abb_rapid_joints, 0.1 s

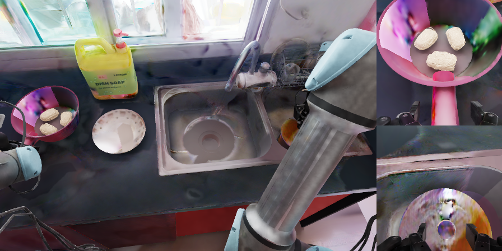R joints 60 -54 94 -107 -102 -27, 512 -507 139, -42 0 -91, 0 100 0, 62. L joints 109 -86 144 -169 -104 -148, 383 502 211, 41 -11 -90, -27 -96 0, 75. Camera -7 0 954, 54 -4 -84, -2 -100 3
T_ROB_R: MoveAbsJ [60.0,-54.3,93.5,-107.3,-102.3,-27.4], vmax, fine, tool0;
T_ROB_R: g_MoveTo 61.7;
T_ROB_L: MoveAbsJ [108.8,-86.2,143.7,-169.0,-103.8,-148.1], vmax, fine, tool0;
T_ROB_L: g_MoveTo 74.8;

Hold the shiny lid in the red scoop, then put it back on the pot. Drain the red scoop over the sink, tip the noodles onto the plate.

T_ROB_R: MoveAbsJ [59.9,-54.0,94.1,-108.2,-102.3,-27.5], vmax, fine, tool0;
T_ROB_R: g_MoveTo 61.2;
T_ROB_L: MoveAbsJ [108.3,-84.3,143.8,-170.9,-103.5,-148.5], vmax, fine, tool0;
T_ROB_L: g_MoveTo 74.6;
